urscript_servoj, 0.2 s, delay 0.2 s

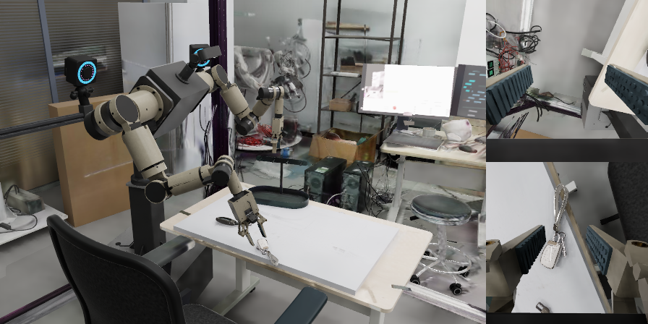R joints -21 86 -102 84 -165 91 53, 533 -353 85, 33 16 -93, -58 -74 -33, 46. L joints -157 -74 117 -118 -37 132 -46, 366 448 146, -3 -2 -100, 4 -100 2, 76. Camera 966 -1672 884, -33 88 -34, 94 35 0
servoj([-0.3676, 1.4942, -1.7792, 1.4733, -2.8817, 1.5881, 0.9294]) # right
rq_move(99) # right
servoj([-2.7345, -1.2891, 2.0338, -2.0667, -0.6414, 2.3001, -0.8086]) # left
rq_move(0) # left

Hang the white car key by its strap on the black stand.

servoj([-0.0649, 1.5850, -1.9912, 0.9262, -2.8770, 1.4702, 1.1667]) # right
rq_move(100) # right
